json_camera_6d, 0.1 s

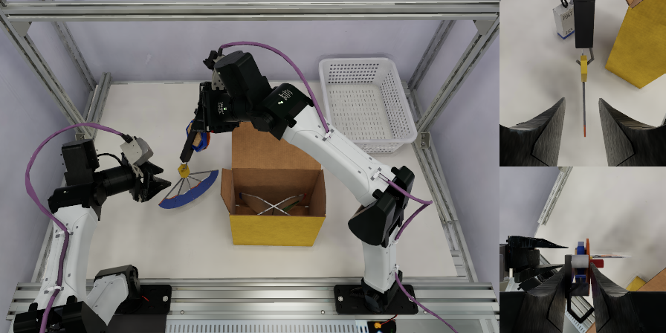R -112 -93 782, -70 -9 71, 72 -17 68, 24. L -210 23 850, 77 -26 57, 56 70 -43, 39. Camera 954, -1 -51 -86
{"right": {"position": [-0.112, -0.093, 0.782], "rotation": [-0.057, -0.981, -0.183, 0.715, -0.168, 0.678], "gripper": 0.024}, "left": {"position": [-0.210, 0.023, 0.850], "rotation": [0.290, -0.659, -0.694, 0.562, 0.704, -0.434], "gripper": 0.039}}

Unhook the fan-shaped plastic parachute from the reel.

{"right": {"position": [-0.111, -0.094, 0.777], "rotation": [-0.048, -0.982, -0.184, 0.709, -0.163, 0.686], "gripper": 0.000}, "left": {"position": [-0.198, 0.023, 0.861], "rotation": [0.289, -0.661, -0.693, 0.561, 0.703, -0.437], "gripper": 0.040}}
